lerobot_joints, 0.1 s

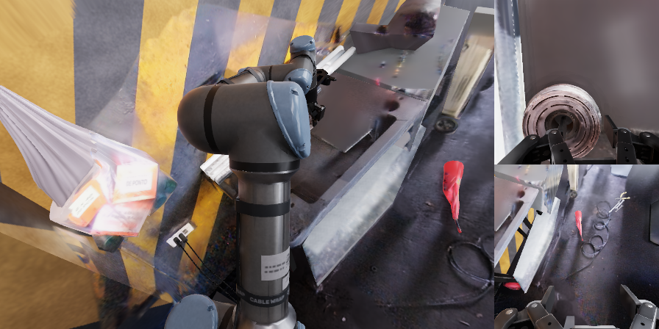R joints -72 -54 -113 -77 81 15, 376 -311 396, 46 -2 -89, 1 -100 3, 88. L joints -74 -133 -72 -65 90 31, 755 326 30, 0 -1 -100, -26 -97 1, 55. Camera 72 8 736, 44 48 -76, 49 -84 -24
{"right_j1.pos": -71.6, "right_j2.pos": -53.7, "right_j3.pos": -112.9, "right_j4.pos": -77.3, "right_j5.pos": 80.6, "right_j6.pos": 14.9, "right_grip.pos": 100, "left_j1.pos": -74.0, "left_j2.pos": -133.3, "left_j3.pos": -71.5, "left_j4.pos": -65.3, "left_j5.pos": 89.9, "left_j6.pos": 30.7, "left_grip.pos": 62}

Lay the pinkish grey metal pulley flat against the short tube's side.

{"right_j1.pos": -71.6, "right_j2.pos": -53.7, "right_j3.pos": -112.9, "right_j4.pos": -77.3, "right_j5.pos": 80.6, "right_j6.pos": 14.9, "right_grip.pos": 100, "left_j1.pos": -74.0, "left_j2.pos": -131.7, "left_j3.pos": -69.7, "left_j4.pos": -68.9, "left_j5.pos": 89.9, "left_j6.pos": 30.7, "left_grip.pos": 63}
